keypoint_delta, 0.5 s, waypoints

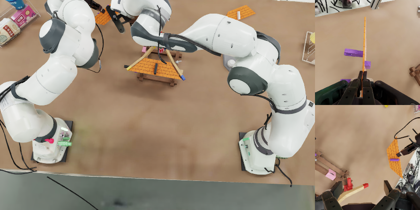R -120 901 754, -20 91 36, -52 -41 75, 88. L -300 1068 980, 57 80 18, 70 -36 -61, 4. Camera 1205, 2 94 35, 100 -2 0

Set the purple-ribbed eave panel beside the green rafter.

R493522510502501496498497503 L519483431554423409576435403
